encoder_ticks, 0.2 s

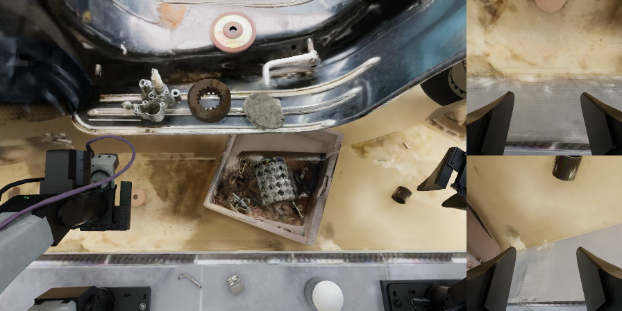R joints -29 102 44 -28 -11 4, 225 -423 -95, 15 13 -98, -52 -83 -19, 68. L joints 2 76 26 -28 -2 4, 174 354 -83, 20 5 -98, -3 -100 -5, 75. Camera 119 76 552, 31 -1 -95, -1 -100 1
1723,3204,2551,1725,1927,2098,68,2067,2914,2343,1729,2023,2093,75

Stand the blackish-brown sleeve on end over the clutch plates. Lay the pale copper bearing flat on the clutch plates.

1692,3300,2537,1795,1906,2123,68,2052,2979,2279,1849,2007,2075,76
